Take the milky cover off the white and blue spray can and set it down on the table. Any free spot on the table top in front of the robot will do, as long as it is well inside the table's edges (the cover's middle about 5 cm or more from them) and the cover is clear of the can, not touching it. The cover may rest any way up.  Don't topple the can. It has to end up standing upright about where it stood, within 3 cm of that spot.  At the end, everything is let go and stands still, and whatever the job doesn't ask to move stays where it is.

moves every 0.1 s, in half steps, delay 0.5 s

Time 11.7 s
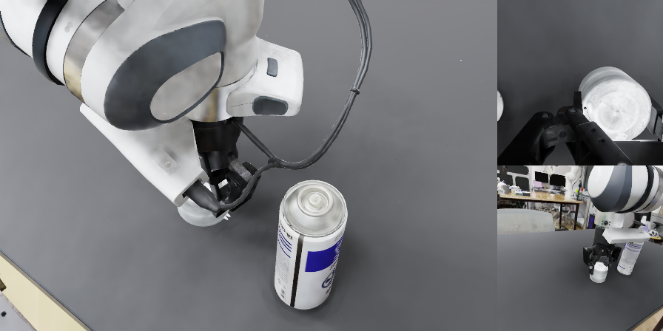C558 R489679355493600493432501574059e455517313

R505502508
R504502506
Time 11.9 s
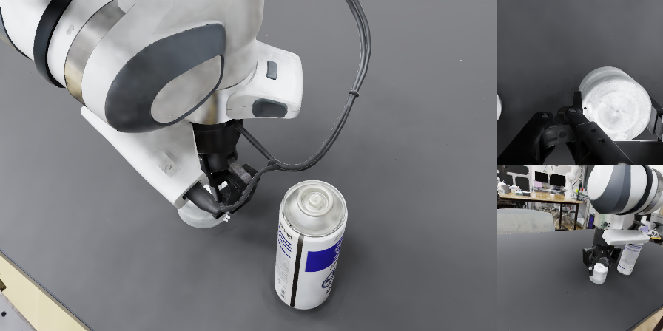C558 R489680355493600493432501574059e455517314

hold
hold
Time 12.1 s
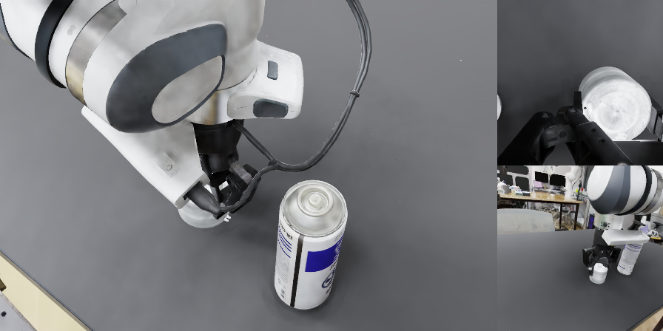C558 R489680355493600493432501574059e455518314

hold
hold
